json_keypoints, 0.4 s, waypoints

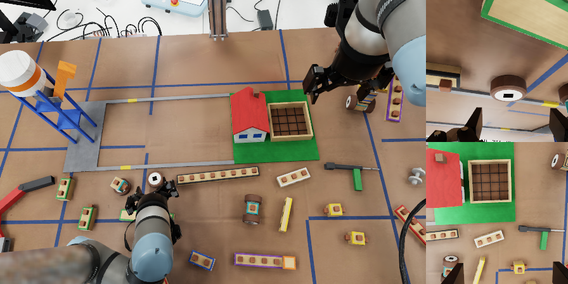R 502 -246 335, 2 -4 -100, 1 -100 4, 87. L 405 197 58, 66 24 -71, -35 94 0, 72. Camera 192 -19 828, 41 5 -91, 0 -100 -5
{"right": {"points": [499.7, -240.6, 454.7, 501.5, -192.1, 332.5, 502.4, -299.3, 337.1]}, "left": {"points": [326.0, 168.1, 143.3, 389.2, 240.3, 57.9, 421.0, 154.3, 57.9]}}

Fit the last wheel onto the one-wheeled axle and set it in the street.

{"right": {"points": [499.7, -240.6, 454.8, 501.5, -192.0, 332.6, 502.4, -299.4, 337.2]}, "left": {"points": [320.5, 165.1, 137.6, 386.7, 234.9, 52.5, 415.3, 147.6, 52.6]}}
